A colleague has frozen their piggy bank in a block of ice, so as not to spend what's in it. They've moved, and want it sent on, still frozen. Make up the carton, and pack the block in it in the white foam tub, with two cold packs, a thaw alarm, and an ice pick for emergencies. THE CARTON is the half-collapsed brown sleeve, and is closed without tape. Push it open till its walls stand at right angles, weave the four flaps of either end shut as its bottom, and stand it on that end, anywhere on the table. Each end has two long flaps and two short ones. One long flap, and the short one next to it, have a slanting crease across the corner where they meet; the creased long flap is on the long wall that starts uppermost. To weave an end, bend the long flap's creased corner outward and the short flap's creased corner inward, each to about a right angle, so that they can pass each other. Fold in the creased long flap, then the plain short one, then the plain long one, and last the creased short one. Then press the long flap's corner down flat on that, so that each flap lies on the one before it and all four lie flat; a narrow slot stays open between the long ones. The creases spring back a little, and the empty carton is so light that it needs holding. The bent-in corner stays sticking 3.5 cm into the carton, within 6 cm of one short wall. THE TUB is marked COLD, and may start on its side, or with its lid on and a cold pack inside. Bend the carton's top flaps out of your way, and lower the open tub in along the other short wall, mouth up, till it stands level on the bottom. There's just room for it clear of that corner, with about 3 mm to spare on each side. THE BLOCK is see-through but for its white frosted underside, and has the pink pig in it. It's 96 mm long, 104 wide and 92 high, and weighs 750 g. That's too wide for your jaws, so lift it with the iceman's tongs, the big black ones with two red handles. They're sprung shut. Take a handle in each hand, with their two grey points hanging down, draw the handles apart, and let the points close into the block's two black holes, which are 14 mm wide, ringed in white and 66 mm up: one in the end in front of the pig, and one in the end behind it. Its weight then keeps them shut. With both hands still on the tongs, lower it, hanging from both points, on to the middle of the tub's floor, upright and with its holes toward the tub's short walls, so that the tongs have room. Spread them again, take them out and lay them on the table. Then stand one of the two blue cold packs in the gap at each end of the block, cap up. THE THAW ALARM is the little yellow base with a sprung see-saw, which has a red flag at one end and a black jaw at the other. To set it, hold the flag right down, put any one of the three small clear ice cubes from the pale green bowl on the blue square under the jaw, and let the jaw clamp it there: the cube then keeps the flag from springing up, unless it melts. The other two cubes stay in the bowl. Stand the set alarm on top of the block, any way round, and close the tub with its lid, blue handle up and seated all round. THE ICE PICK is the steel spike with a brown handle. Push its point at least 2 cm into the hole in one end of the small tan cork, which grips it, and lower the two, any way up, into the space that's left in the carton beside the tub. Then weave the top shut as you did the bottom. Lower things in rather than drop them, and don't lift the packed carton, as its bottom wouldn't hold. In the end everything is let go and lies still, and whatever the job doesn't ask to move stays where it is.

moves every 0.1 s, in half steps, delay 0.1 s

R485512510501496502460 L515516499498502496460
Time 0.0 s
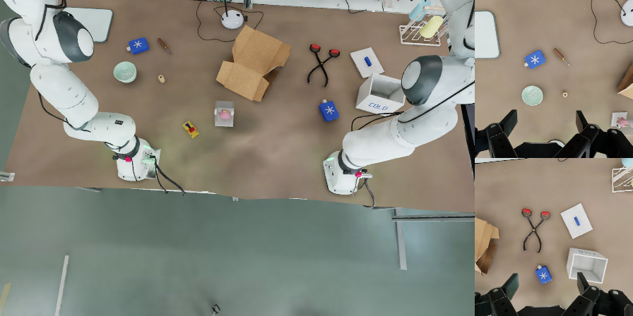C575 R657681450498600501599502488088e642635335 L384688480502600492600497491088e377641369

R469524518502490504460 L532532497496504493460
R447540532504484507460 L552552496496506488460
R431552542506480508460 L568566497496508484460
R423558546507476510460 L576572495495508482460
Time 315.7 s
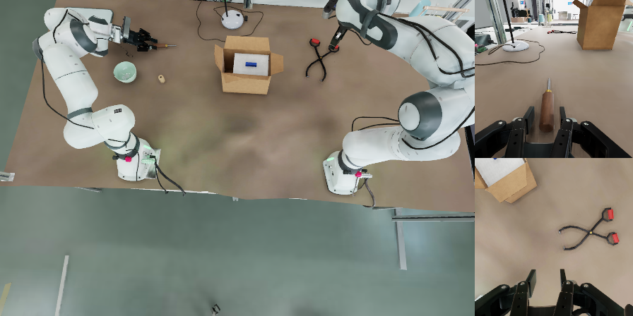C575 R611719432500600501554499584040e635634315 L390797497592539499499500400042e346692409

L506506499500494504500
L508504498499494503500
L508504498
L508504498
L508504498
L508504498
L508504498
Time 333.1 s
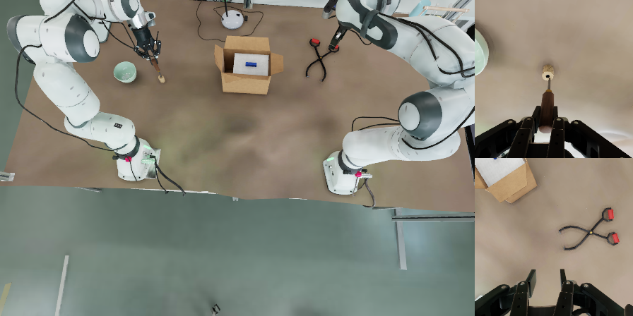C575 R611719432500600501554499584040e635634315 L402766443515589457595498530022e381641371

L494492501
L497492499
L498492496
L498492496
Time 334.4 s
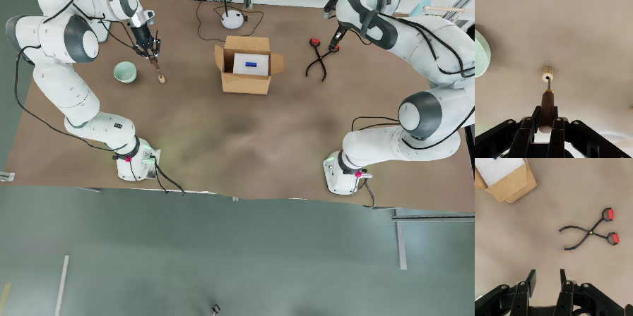C575 R611719432500600501554499584040e635634315 L402765444515590459595498530022e381641370

L494502492
L495502491
L495502491
L495502491
L495502494
L495502494
L495502494
L495500496
L494500492
L492500488
L493500490
L495500491
L496500493
L497500495
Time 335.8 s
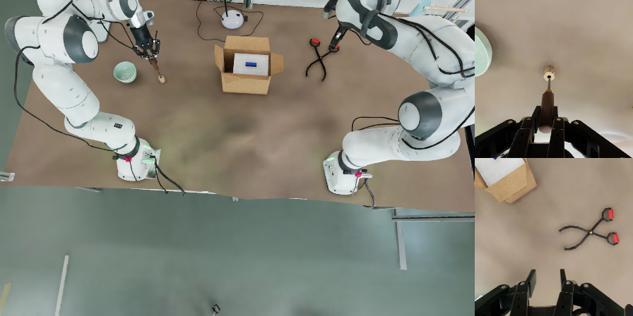C575 R611719432500600501554499584040e635634315 L401765443515590459595498530022e380641369

L495502496
L495502496
L495502496
L495502496
L496500497
L496500497
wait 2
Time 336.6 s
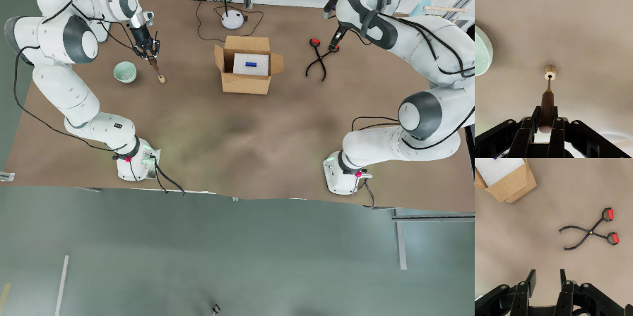C575 R611719432500600501554499584040e635634315 L401765442514590458595499530022e380641369

L499504498
L498510496
L498514496
L498516496
L499516498
L499518498
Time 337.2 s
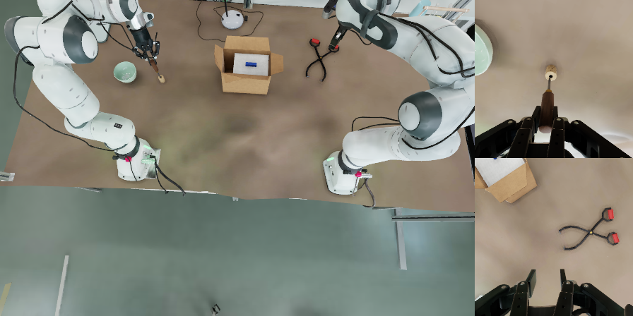C575 R611719432500600501554499584040e635634315 L400766442514590458595499530022e380641369

L499518498
L499518498
L499518498
L499518498
L499518498
L499518498
L499518498
L499518498
L501510502
L503504505
L504498507
L504492512
L504492512
L504492512
L504492512
L504492512
L503492510
L502494508
L502498504
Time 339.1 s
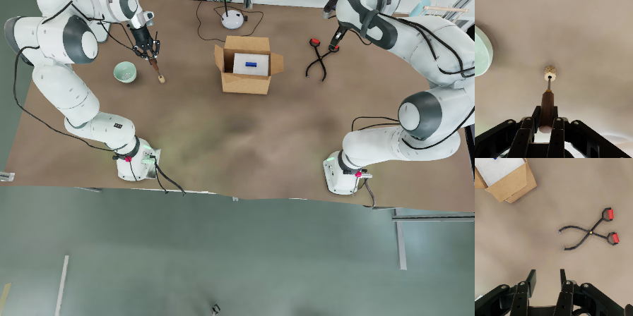C575 R611719432500600501554499584040e635634315 L401765443514590460595499530022e380641369

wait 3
L499504498
L498508496
L498514496
L497518495
L499522494
L499524494
L497522495
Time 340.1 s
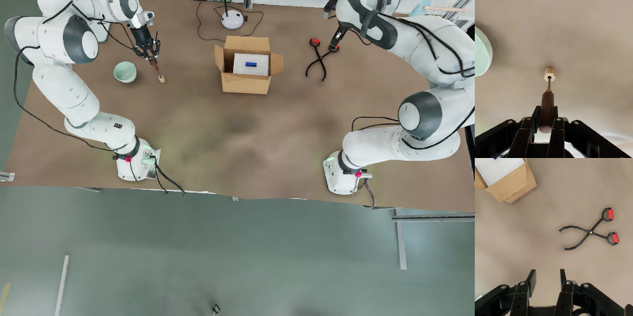C575 R611719432500600501554499584040e635634315 L401766443514590459595499530022e381641369

L498518496
L499516498
L499514498
L499514498
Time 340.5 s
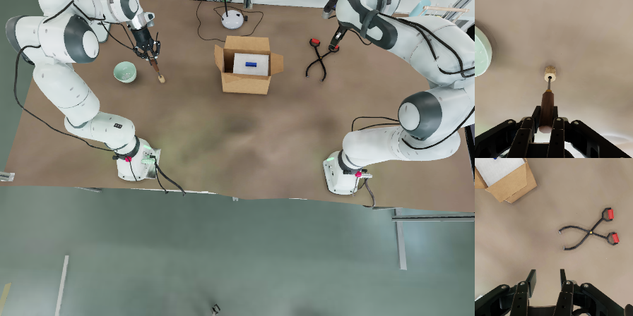C575 R611719432500600501554499584040e635634315 L401766443514590458595499530022e381641370

L499514498
L499514498
L499514498
L499512498
L499510498
L500506500
hold
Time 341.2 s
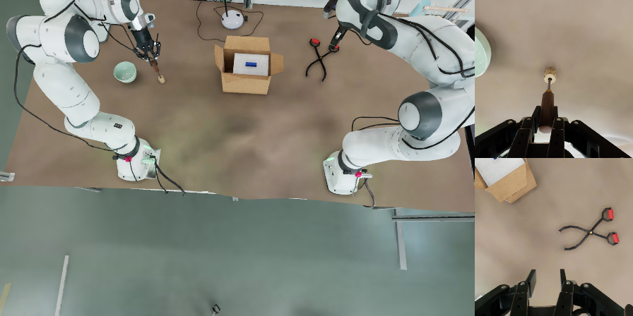C575 R611719432500600501554499584040e635634315 L401768442514590458595500531022e381641370

hold
hold
L500510500
L500520500
L499526498
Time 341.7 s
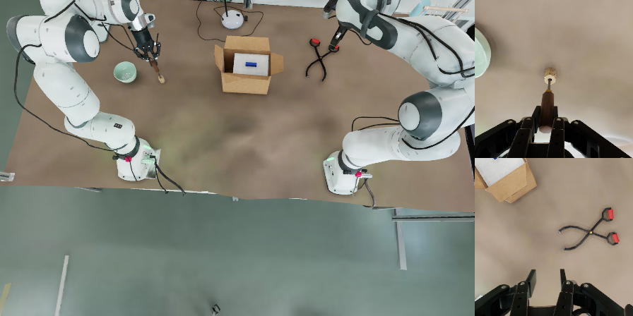C575 R611719432500600501554499584040e635634315 L401769443514590459595500531022e381642371

L501528497
L501526497
L501520497
L501520497
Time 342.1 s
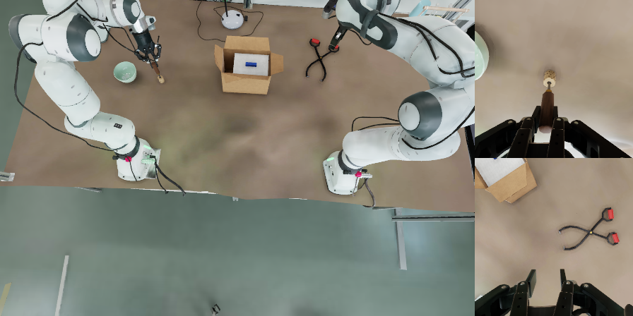C575 R611719432500600501554499584040e635634315 L400772442513590459595500531022e381642372

L504520498
L504524498
L504524498
L504524498
L504524498
L504524498
L504524498
L504524498
L504524498
L504524498
L502504499
L502486499
L504460498
L504434500498500496490
L529404499501490497490
L549382500502480499490
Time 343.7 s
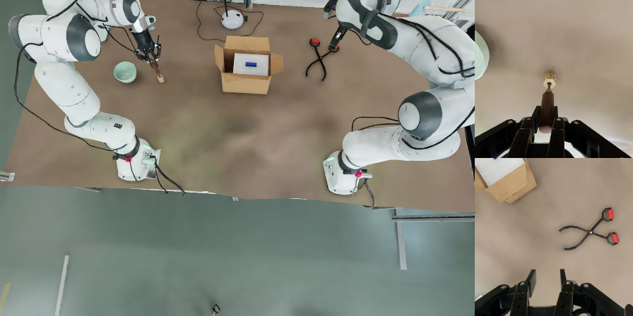C575 R611719432500600501554499584040e635634315 L401768443514590458595500531022e381641370

L585376499504464500490
L613378496504452500490
L627384494504446500490
L631388492504444498490
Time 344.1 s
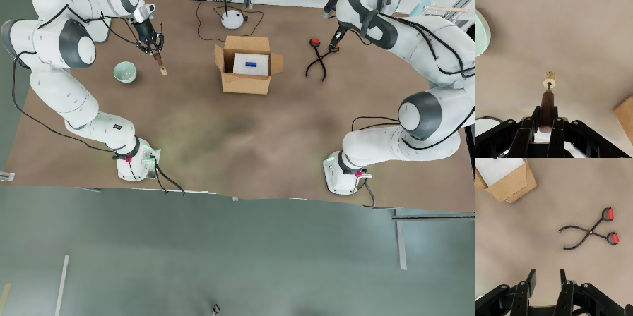C575 R611719432500600501554499584040e635634315 L413753444519592465587501550022e381638362

L631392492504444498490
L629392497503444496490
L628394500503442496490
L629394502504442494490
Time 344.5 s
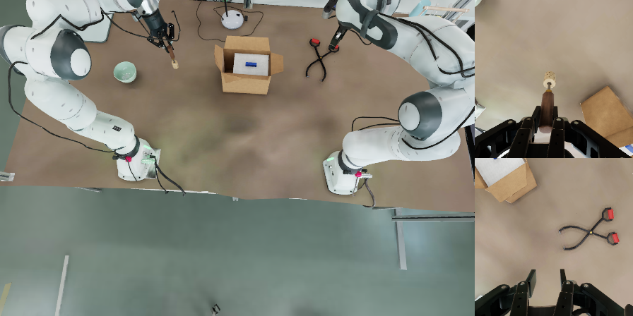C575 R611719432500600501554499584040e635634315 L432739444526593473570501572022e381636354

L629394502501442493490
L629394502500442491490
L629392502499442489490
L627392503499442489490
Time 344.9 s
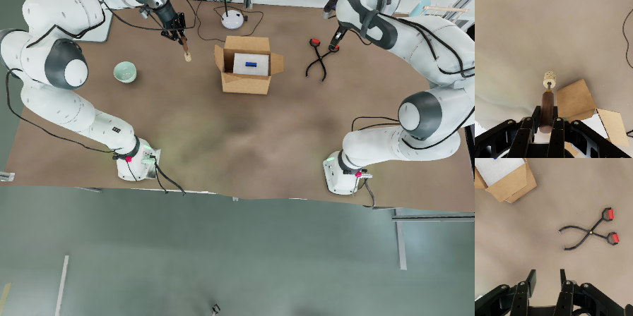C575 R611719432500600501554499584040e635634315 L450726444533593484546499589022e381635349

L629394502498442487490
L631394501495444487490
L624420497495454487490
L617444496496466488490
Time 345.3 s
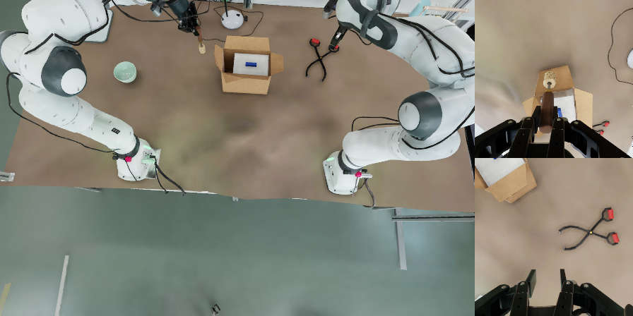C575 R611719432500600501554499584040e635634315 L471712445540591496517497599022e383635346

L608466497495474489490
L605496498495482491490
L602518502495488494490
L599530506495494494490
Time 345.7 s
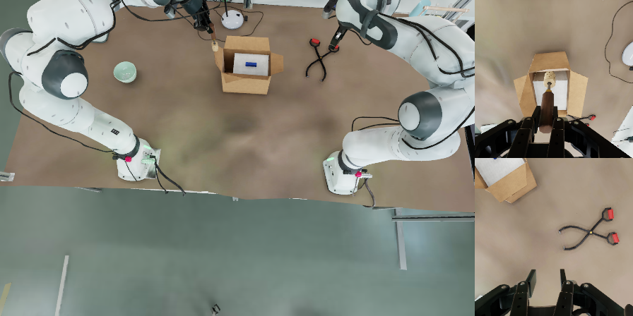C575 R611719432500600501554499584040e635634315 L482711443542591499508497600022e385635347

L580544507495496496490
L556546509
L539544510
L526536507
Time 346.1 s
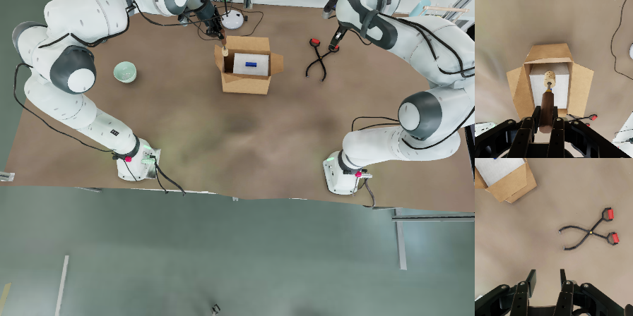C575 R611719432500600501554499584040e635634315 L491720443543590499508498600022e389636352

L520522503
L515518499
L513514498
L510514497
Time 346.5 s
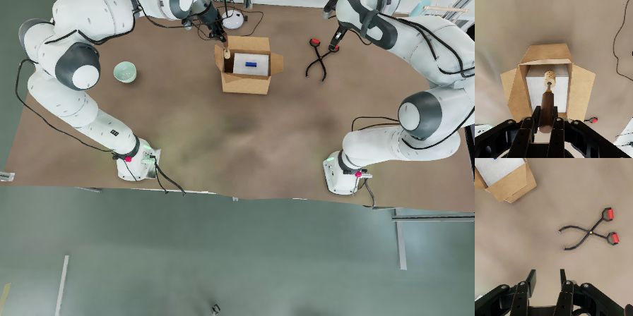C575 R611719432500600501554499584040e635634315 L492724444542591499507498600022e391637355

L509514495
L511514495
L512514496
L512510496
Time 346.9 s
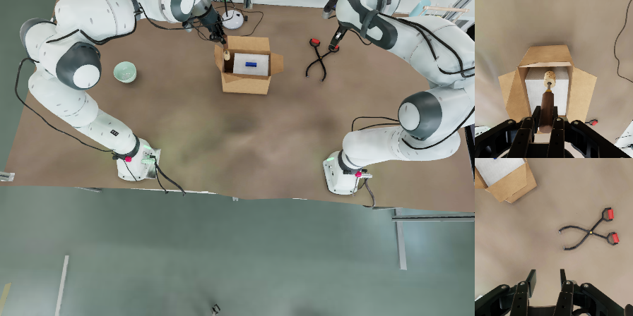C575 R611719432500600501554499584040e635634315 L492727444542591499506498600022e391637355

L512506496
L512500496497502495490
L512496496499502494490
L512494496499502494490
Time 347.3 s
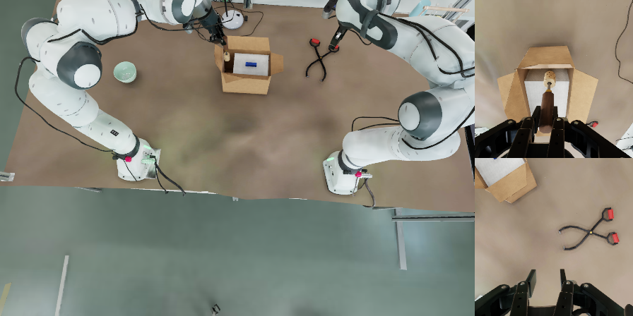C575 R611719432500600501554499584040e635634315 L492729444542591499506499600022e391638356

L512494496499502494490
L512494496499502494490
L512494496499502494490
L512494496499502494490
L509496495
L505496497
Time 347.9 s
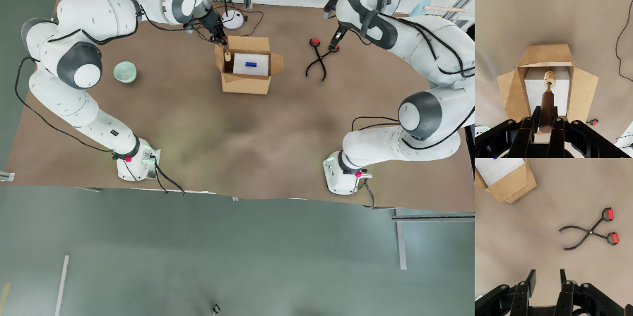C575 R611719432500600501554499584040e635634315 L493728444544590498507499600022e391638356

hold
hold
hold
hold
L496516497499500503490
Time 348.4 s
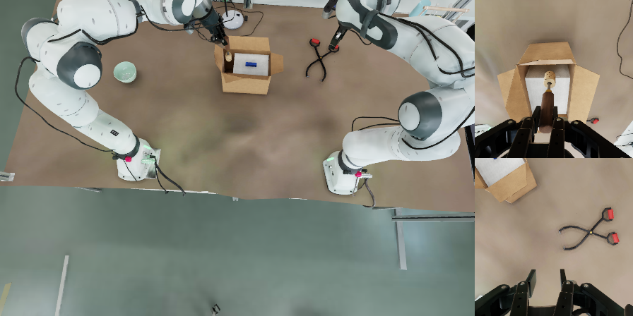C575 R611719432500600501554499584040e635634315 L494728444544590498507499600022e391638356

L495534496499498507490
L498562496499498512490
L501586497499498516490
L501572502501498515490
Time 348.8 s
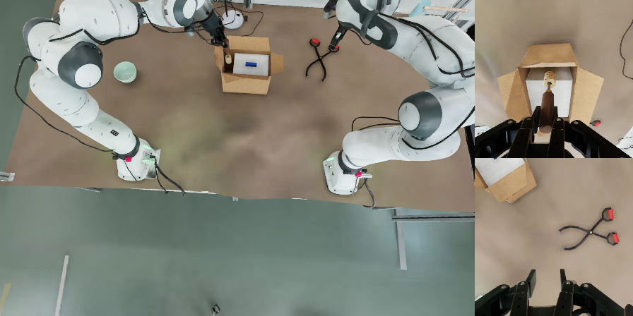C575 R611719432500600501554499584040e635634315 L494734442542591497507500600022e393638357

L505578504502496517490
L506580504503496519490
L505564502502496517490
L507570501502496517490
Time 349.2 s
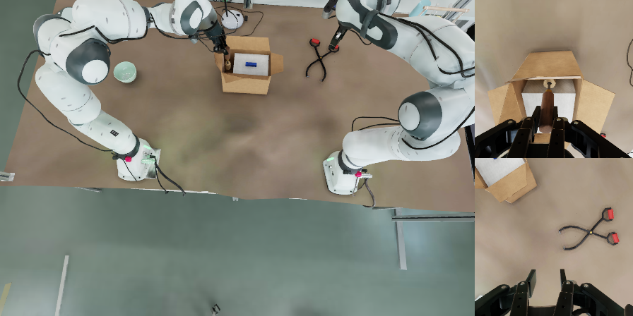C575 R611719432500600501554499584040e635634315 L495747442536593497507500600022e396641363

L507576505503498519490
L508580507504498521490
L509578509503496519490
L510564511504496516490
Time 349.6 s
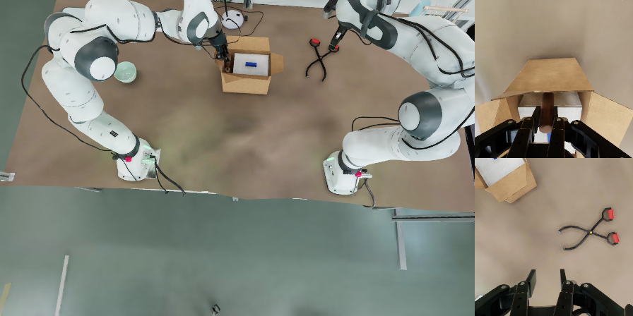C575 R611719432500600501554499584040e635634315 L495757441530595497508501600022e400643366

L507550514503496514490
L506540517504498512490
L505530518503498510490
L505524518504496507490
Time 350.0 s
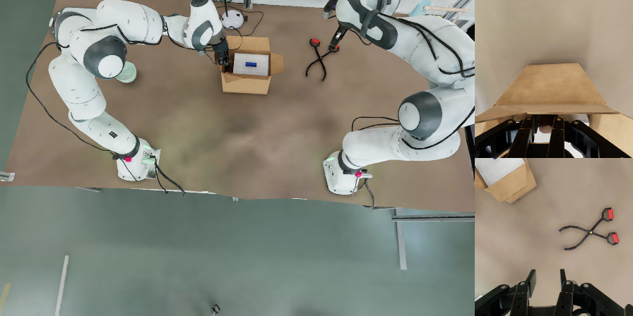C575 R611719432500600501554499584040e635634315 L496764441526596497508501600022e403646369

L504522516504496507490
L503520514504496507490
L503520514504498507490
L503520514504498507490
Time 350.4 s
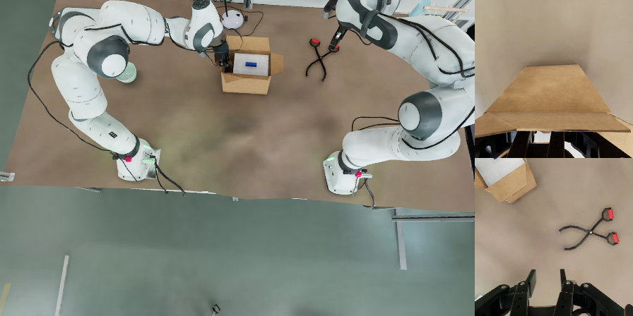C575 R611719432500600501554499584040e635634315 L496767441526597497507501600022e404647371

L503520514504498507490
L503514514504498507490
L503508514505498506490
L503504514505498504490
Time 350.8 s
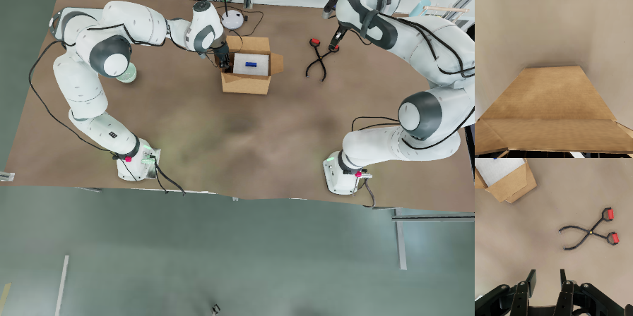C575 R611719432500600501554499584040e635634315 L496770441525597497507501600022e405647372

L502502513505498504490
L501502511503498505490
L501502511503498505490
L501502511503498505490
L501502511503498505490
L501502511503498505490
L501502511503498505490
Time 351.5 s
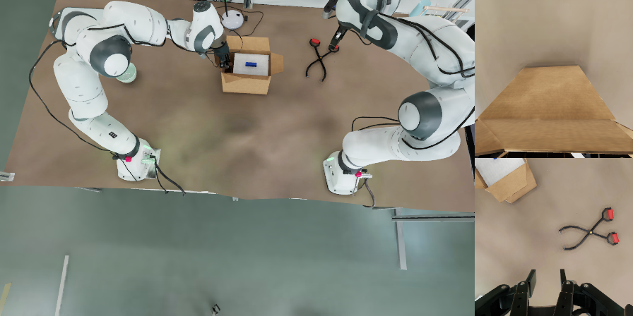C575 R611719432500600501554499584040e635634315 L496770441525597498507501600022e405648372

L503502510503498505490
L503502505
hold
hold
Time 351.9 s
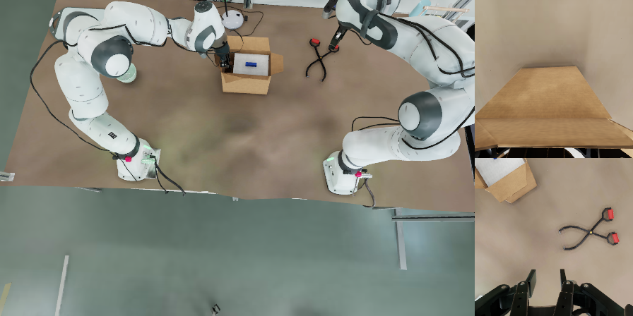C575 R611719432500600501554499584040e635634315 L496770442524597499507499600022e406648372

hold
hold
hold
hold
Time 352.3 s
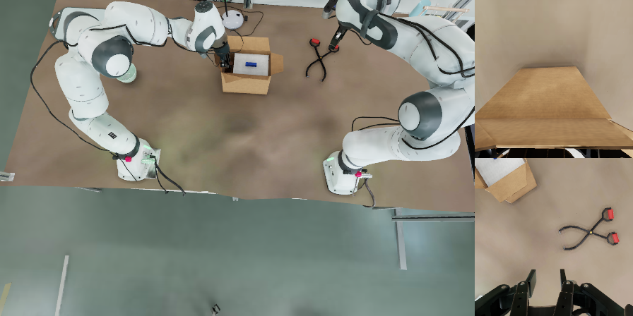C575 R611719432500600501554499584040e635634315 L496770443524597499506499600022e406648372

hold
hold
hold
hold
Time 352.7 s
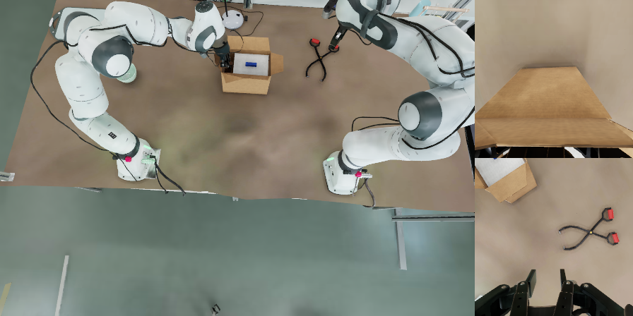C575 R611719432500600501554499584040e635634315 L496770443523597499506499600022e406648372

hold
hold
L500500500500500500514
L500500500500500500510
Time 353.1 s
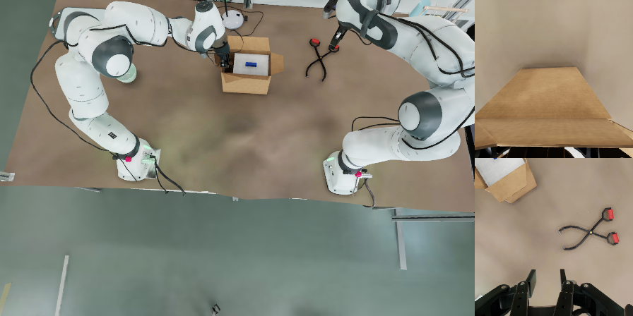C575 R611719432500600501554499584040e635634315 L496770443523597499506499600022e406648372

L500500500500500500510
hold
hold
hold
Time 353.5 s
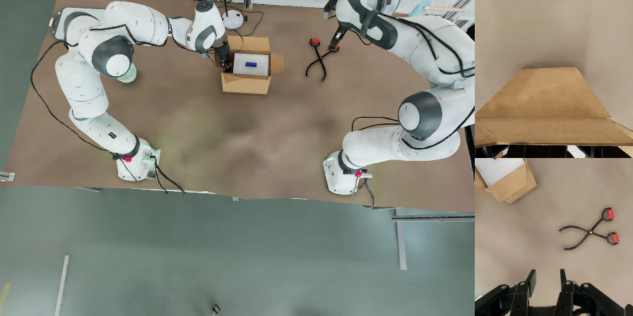C575 R611719432500600501554499584040e635634315 L496770443523597499506499600032e406648372

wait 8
L496482500
L493464499
L488440499
L484418499
L482386496
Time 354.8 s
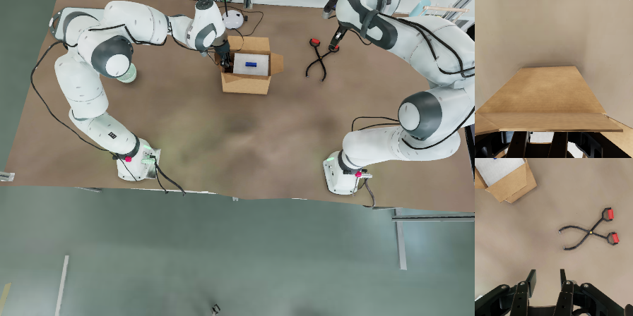C575 R611719432500600501554499584040e635634315 L496766443523597499507500600032e405647370

L481362494
L482350491
L481350489503504501500
L478380487508516503500
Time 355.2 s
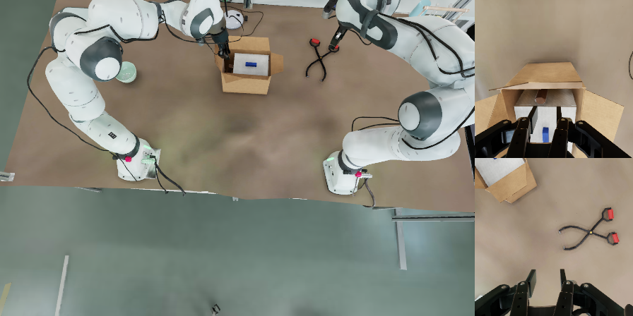C575 R611719432500600501554499584040e635634315 L495746444523597499507500600032e400643365

L474412484513526503500
L472448481517538503500
L468470476518546504500
L461488473521552505500
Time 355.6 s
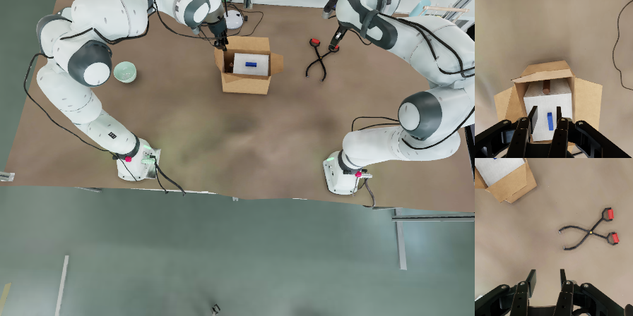C575 R611719432500600501554499584040e635634315 L492735443521598503520493598032e396640359

L458494470522554507500
L457496468523554506500
L458496470525554505500
L459496467525554505468
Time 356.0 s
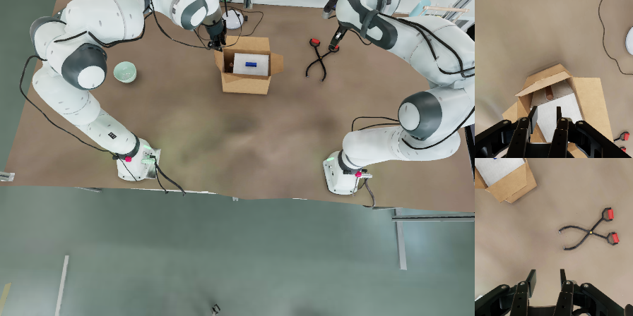C575 R611719432500600501554499584040e635634315 L488735441518598507545486588032e394638356

L459496467523554506468
L459496467523554506469
L458494470523554506484
L458496470522554509500
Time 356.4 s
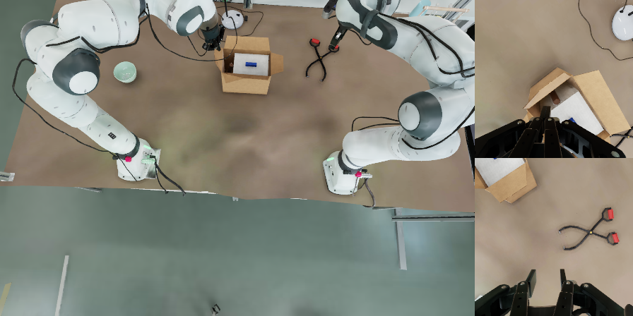C575 R611719432500600501554499584040e635634315 L484735439516598512566480572000e391636351

L458496470522554509500
L460496469522554509500
L461496468522554509500
L460496469523554511500
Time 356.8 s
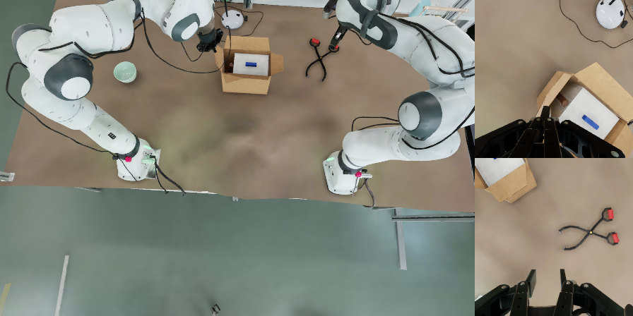C575 R611719432500600501554499584040e635634315 L479735437514597518583479552000e387635347

L460494469522554513500
L460494469522554513500
L460494469521554514500
L460496469521554514500
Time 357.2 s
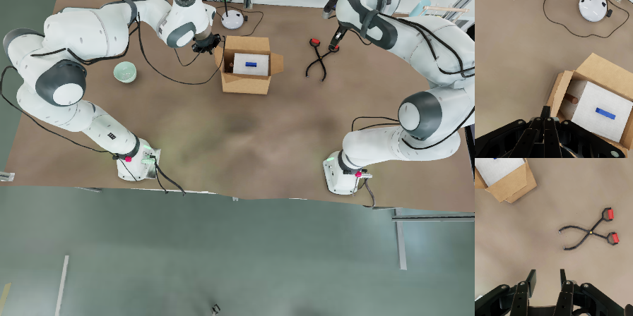C575 R611719432500600501554499584040e635634315 L475735435511597524595482527000e384634342

L460496469521554514500
L460496469521554514500
L460496471518550513500
L467494474514540511500
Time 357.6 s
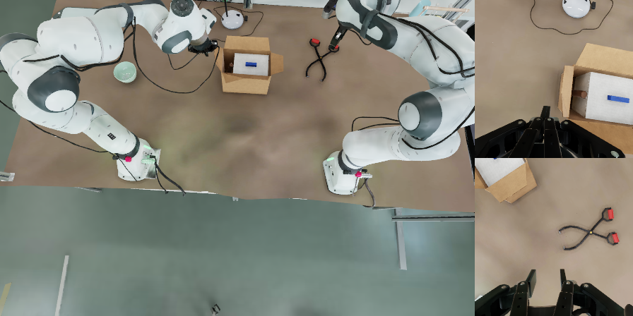C575 R611719432500600501554499584040e635634315 L471735432509595529599490502000e381634338

L470494477513536509500
L471494479513534509500
L471496479513536509500
L477496480512528505500
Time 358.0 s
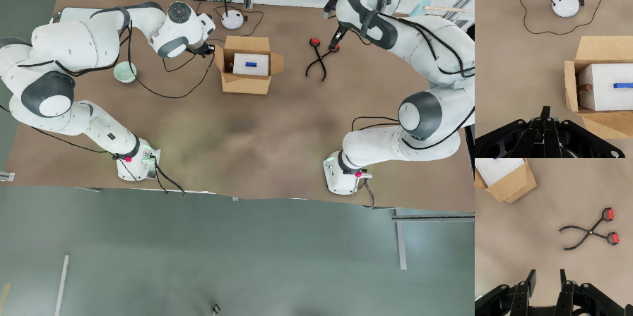C575 R611719432500600501554499584040e635634315 L468735431508594532599496487000e378634335

L477496480511526503500
L478496482509524504500
L478496484508520503500
L482494487507514501500
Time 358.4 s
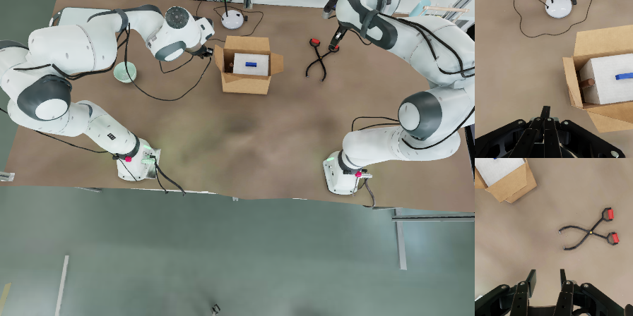C575 R611719432500600501554499584040e635634315 L467735430508594534598500478000e377634333

L487494488504510500500
L487494488504510498500
L488496490504508498500
L488496490504508498500
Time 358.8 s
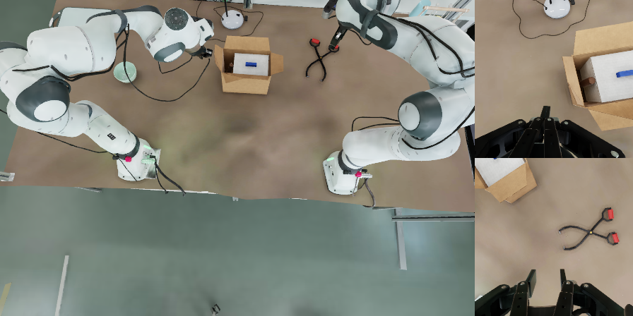C575 R611719432500600501554499584040e635634315 L466735429508593535597500477000e376634332

L490496489504508498500
L490496489504508498500
L490496489504508498500
L488496490504508498500
L488496490504508498500
L488496490504506498500
L491496491
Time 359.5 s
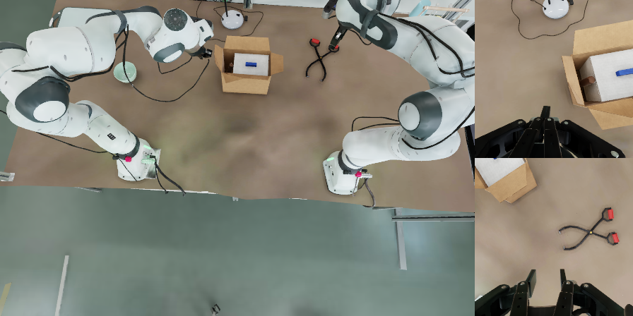C575 R611719432500600501554499584040e635634315 L466735429509593535597500475000e376634332

L492496493
L492496493
L492496493
L492496493
L492496493
L492496493
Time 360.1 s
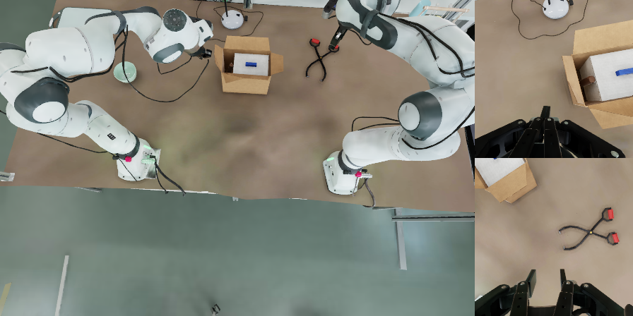C575 R611719432500600501554499584040e635634315 L466735429509593536597500475000e375634331

L492496493
L494498496
L496498497
hold
